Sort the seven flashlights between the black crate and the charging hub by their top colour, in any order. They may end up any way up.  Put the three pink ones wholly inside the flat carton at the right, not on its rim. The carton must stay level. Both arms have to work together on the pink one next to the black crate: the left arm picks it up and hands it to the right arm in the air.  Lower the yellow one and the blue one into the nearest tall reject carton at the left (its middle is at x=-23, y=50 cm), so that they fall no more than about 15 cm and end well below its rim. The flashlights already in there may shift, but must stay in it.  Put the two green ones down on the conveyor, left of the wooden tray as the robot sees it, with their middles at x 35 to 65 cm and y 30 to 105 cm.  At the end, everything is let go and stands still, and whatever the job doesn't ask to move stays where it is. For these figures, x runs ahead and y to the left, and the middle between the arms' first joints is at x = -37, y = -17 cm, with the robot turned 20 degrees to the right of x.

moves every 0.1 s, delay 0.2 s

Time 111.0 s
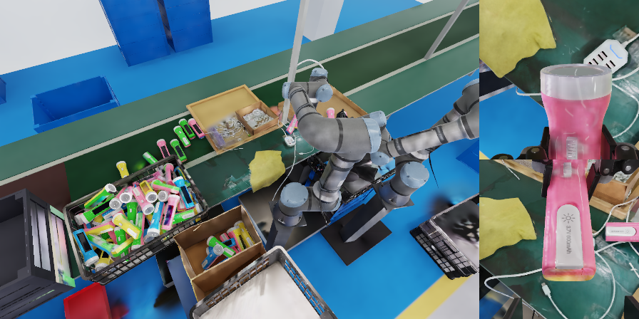C553 R616755481435571527538500592087 L591747490492598479536522590043

hold
hold
hold
hold
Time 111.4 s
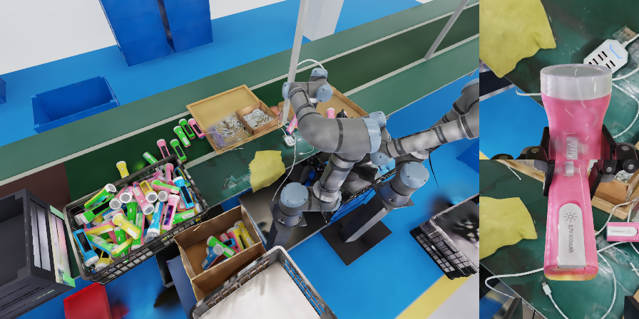C553 R616755481435571527538500592087 L591747490492598479536522590043

R493494503500501500492
R486489506500501500492
R479485508500501500485
R476482510500500500485
R476482510500500500483
R477483509500500500488
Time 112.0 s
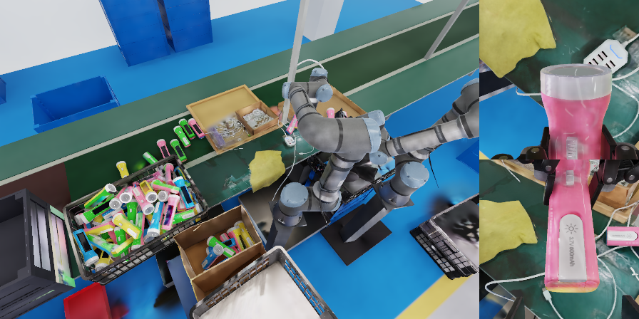C553 R612753482435571527539500592079 L591747490492598479536522590043

R480485509500500500487
R482487508500500500491
R486489506500500500491
R489491505500500500494
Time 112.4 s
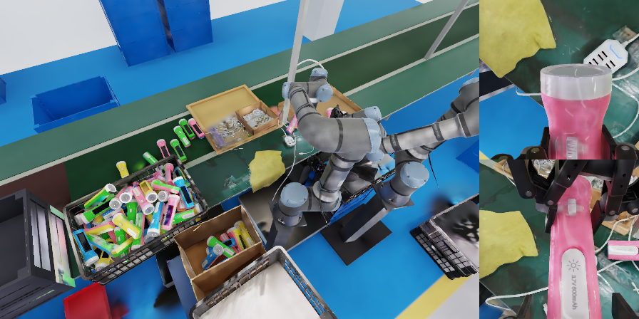C553 R607749484435571527538500592067 L591747490492598479536522590043

R493494504500501500483
R495496503500501500485
R498498502500501500460
R499498502500501500460
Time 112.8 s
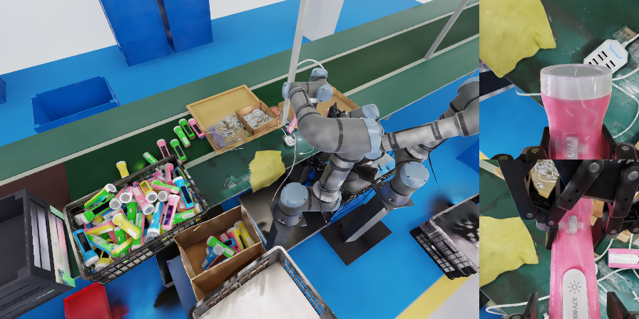C553 R604747485435570527538500592061 L591747490492598479536522590043

R499499501500500500460
R499499501500500500460
R499499501500500500460
R500499501500500500460
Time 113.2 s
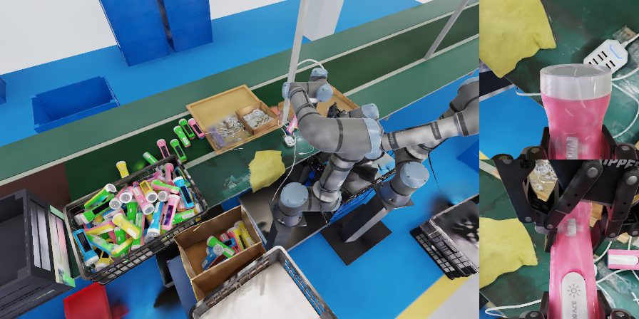C553 R604747485435571528539500592042 L590747490492598479536522590043

R500499501500500500460
hold
L501500500500500500519
L501500500500500500519
